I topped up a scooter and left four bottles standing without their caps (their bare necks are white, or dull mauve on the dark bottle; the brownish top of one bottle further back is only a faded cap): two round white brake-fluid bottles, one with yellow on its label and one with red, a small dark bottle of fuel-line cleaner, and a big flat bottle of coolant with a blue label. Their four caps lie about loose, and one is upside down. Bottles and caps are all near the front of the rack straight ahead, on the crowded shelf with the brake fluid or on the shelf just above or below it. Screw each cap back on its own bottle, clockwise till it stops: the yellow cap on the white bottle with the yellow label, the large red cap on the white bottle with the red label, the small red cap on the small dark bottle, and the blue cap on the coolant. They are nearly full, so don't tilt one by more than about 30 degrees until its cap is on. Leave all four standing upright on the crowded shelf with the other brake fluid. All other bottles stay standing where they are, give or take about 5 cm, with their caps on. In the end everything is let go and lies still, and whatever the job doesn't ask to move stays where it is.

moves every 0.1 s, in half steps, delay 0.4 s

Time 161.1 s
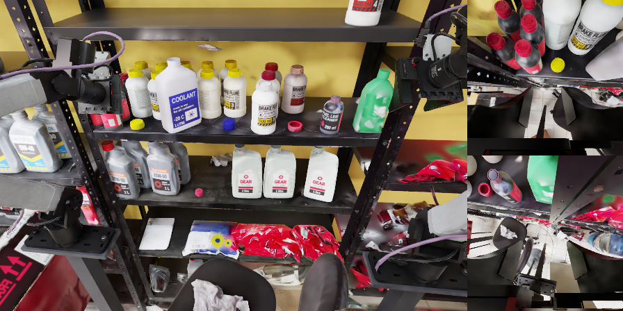C536 R603579407492568573600504507087 L411592433497550586600504501056

R454476536532500503500 L520514528519480495500
R451476539532498503500 L521522529519478495500
R447474542537500504500 L525522530521476494500
R427482543539496506500 L522514527519480493500
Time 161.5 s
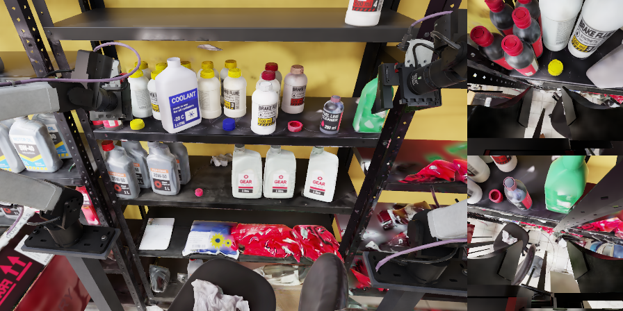C536 R596582410488562578599504512087 L414597435493548587600505506056

R425480544540496508500 L507502519515484494500
R428472547543498511500 L494482514514486492500
R431466549545498512500 L493480512513490494500
R430468547543498513500 L494486508509492495500
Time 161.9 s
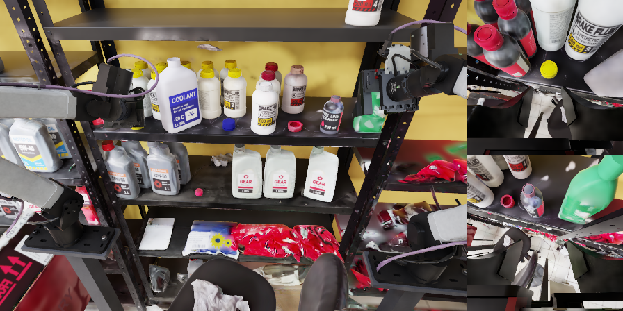C536 R583587415482554582598504519087 L420605438486545589599506512056

R431470544541500511500 L496488507509494495500
R431472542539500512500 L497492503505494496500
R434472539537500512500 L496496501
R436470537537500514500
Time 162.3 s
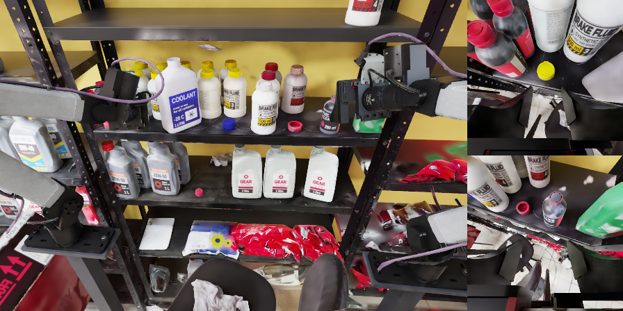C536 R570590418475543587596503527087 L421605440484542590599504516056

R435468535535500515500
R433468534535498515500
R432468532536498517500
R429472528536498517500
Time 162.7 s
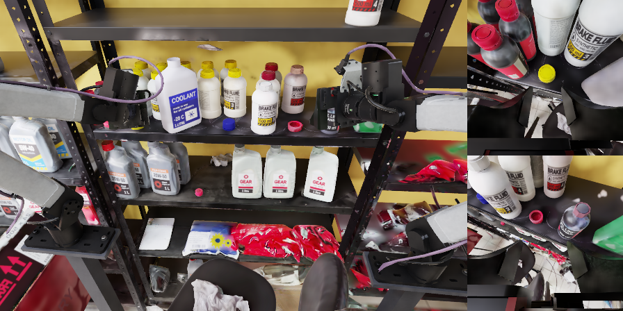C536 R559594422469533589595501532087 L421604441482539590598502519056

R426470525538498516500
R450462520531500514500
R457458518531500514500
R461456517531502514500
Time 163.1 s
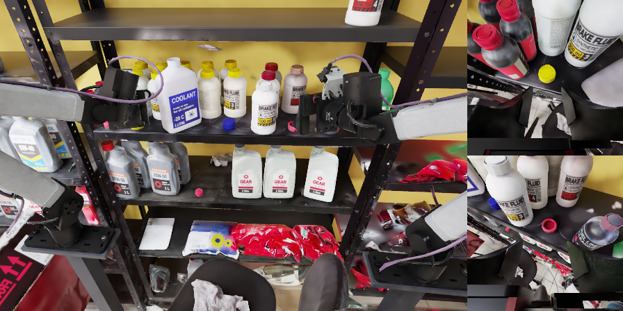C536 R547597425464524590593500537087 L421604441482539590598502519056

R456470512529500513500
R469476509521500509500
R477470508521502509500
R480464510522502511500
